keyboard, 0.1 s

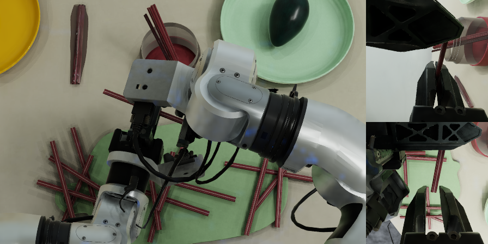R 2 722 272, -16 99 4, 25 0 97, 15. L -50 730 318, 25 1 97, -1 100 -1, 2. Camera 833, -2 93 36, 100 2 0

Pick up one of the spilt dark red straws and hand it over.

R> d1 r3 s1 z6 L> x2
